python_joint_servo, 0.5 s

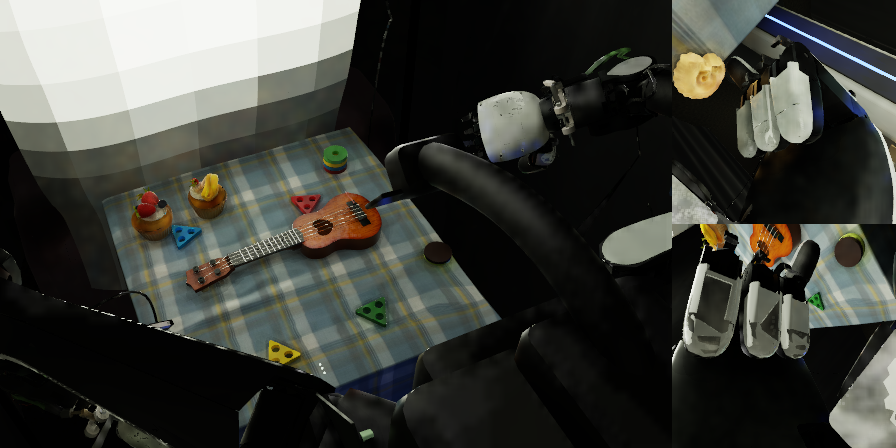R joints -29 -20 57 -87 52 -19, 374 -317 149, 1 0 -100, -44 -90 0, 56, tips 40 115 72, 44 38 85, 26 79 3, 39 82 -12, 57 74 -22. L joints 70 -46 66 94 -84 68, 215 256 5, 1 1 -100, -68 -73 -1, 52, tips 22 -111 82, 23 -38 89, 19 -76 14, 35 -75 4, 52 -75 -7. Camera -245 248 857, 62 -29 -73, -42 -91 0
right.servo_j([-0.513, -0.342, 0.998, -1.511, 0.906, -0.333])
right.gripper.move(0.056)
right.move_thumb(0.040, 0.115, 0.072)
right.move_index(0.044, 0.038, 0.085)
right.move_middle(0.026, 0.079, 0.003)
right.move_ring(0.039, 0.082, -0.012)
right.move_little(0.057, 0.074, -0.022)
left.servo_j([1.213, -0.808, 1.154, 1.638, -1.466, 1.182])
left.gripper.move(0.052)
left.move_thumb(0.022, -0.111, 0.082)
left.move_index(0.023, -0.038, 0.089)
left.move_middle(0.019, -0.076, 0.014)
left.move_ring(0.035, -0.075, 0.004)
left.move_little(0.052, -0.075, -0.007)

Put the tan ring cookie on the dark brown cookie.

right.gripper.move(0.061)
right.move_index(0.044, 0.039, 0.085)
left.servo_j([1.218, -0.830, 1.174, 1.630, -1.466, 1.194])
left.gripper.move(0.044)
left.move_thumb(0.022, -0.110, 0.082)
left.move_index(0.023, -0.038, 0.088)
